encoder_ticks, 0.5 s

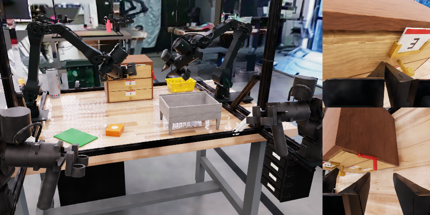R joints 10 64 38 -28 43 102, 74 -177 159, 61 54 -59, -4 -72 -69, 29. L joints -3 102 60 -1 -53 -52, 116 32 145, 78 -46 -42, -39 -89 24, 0. Camera -1255 228 503, 90 -26 -36, -27 -96 0
2165,2773,2484,1729,2540,3204,29,2015,3213,2731,2036,1440,1452,0

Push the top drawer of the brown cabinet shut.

2129,2821,2486,1801,2518,3166,28,1966,3209,2741,1969,1401,1390,0
